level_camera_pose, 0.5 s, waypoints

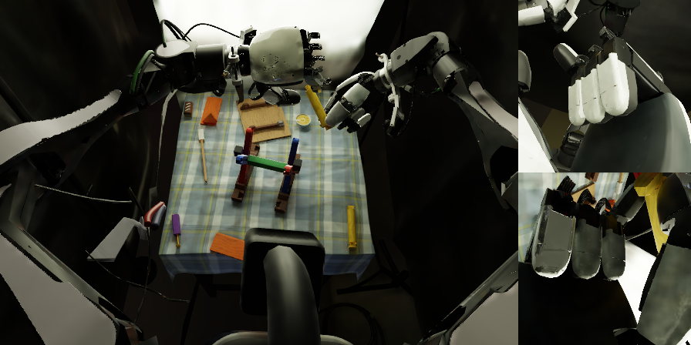R 148 556 449, -96 -9 -28, 21 -88 -44, 14, tips 45 92 66, 46 52 71, 24 75 6, 38 73 -9, 50 73 -26. L 93 469 447, 56 77 -29, 80 -60 -2, 26, tips 38 -98 72, 39 -46 74, 23 -73 11, 38 -73 -4, 48 -73 -18. Camera 755, 1 86 50, 100 -1 0
R537639362404491472521412456014t500500500i500500500m500500500r500500500l500500500 L523617362556577471580440498026t500500500i500500500m500500500r500500500l500500500

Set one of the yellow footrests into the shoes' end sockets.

R534632352407470479536412469000 L523617362556577471580440498032
